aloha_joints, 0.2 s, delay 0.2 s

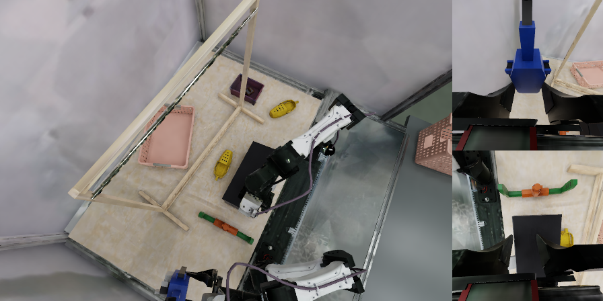R joints 64 98 83 -40 -16 -18, 153 91 156, 1 62 -78, 100 -4 -2, 57. L joints 40 28 43 -17 23 2, 220 410 305, 95 30 -3, 30 -95 0, 62. Camera 206 209 1007, 14 -27 -95, -89 -46 0
[0.705, 0.484, 0.744, -0.302, 0.398, 0.031, 0.70, 1.117, 1.712, 1.457, -0.694, -0.272, -0.317, 0.65]

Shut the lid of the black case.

[0.705, 0.484, 0.744, -0.302, 0.398, 0.031, 0.24, 1.104, 1.688, 1.266, -0.512, -0.273, -0.330, 0.63]
